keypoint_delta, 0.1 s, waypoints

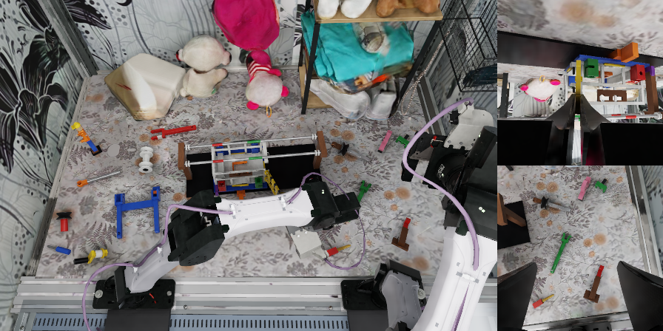R 347 662 366, 8 58 81, 99 5 -14, 89. L 56 863 382, -23 87 44, -91 -2 -42, 5. Camera 963, -3 87 49, 100 3 0

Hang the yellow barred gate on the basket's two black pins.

R466502516518530475478534471 L516482476507500502499500498
